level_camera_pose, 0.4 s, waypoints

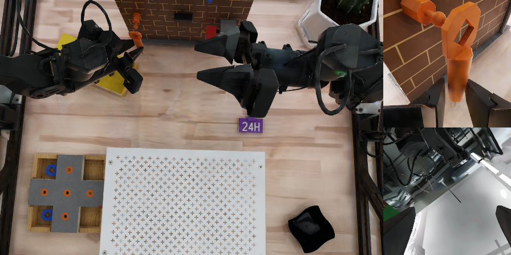R 18 424 165, -99 -12 5, 3 -61 -79, 75. L -129 662 288, 64 50 58, 67 0 -74, 16. Camera 742, 0 99 14, 100 0 0
R505606291401488505503439421075 L468665322564550558567500426016

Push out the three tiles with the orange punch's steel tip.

R505606291401488505503439421076 L468665324564549559568500427000
